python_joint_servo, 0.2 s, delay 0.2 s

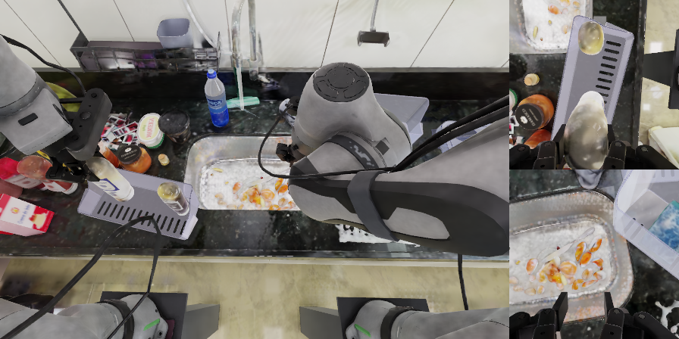R joints 16 -12 13 -157 -10 154 47, 391 -113 310, 21 -3 -98, -17 -99 -1, 44. L joints -13 -44 18 -159 15 114 82, 310 348 421, -2 3 -100, -100 -1 2, 44. Camera 74 -3 863, 47 2 -88, 2 -100 -1
right.servo_j([0.279, -0.213, 0.231, -2.735, -0.177, 2.687, 0.822])
right.gripper.move(0.044)
left.servo_j([-0.232, -0.773, 0.309, -2.768, 0.269, 1.989, 1.426])
left.gripper.move(0.044)

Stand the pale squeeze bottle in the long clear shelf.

left.servo_j([-0.278, -0.909, 0.251, -2.848, 0.217, 1.949, 1.372])
left.gripper.move(0.004)
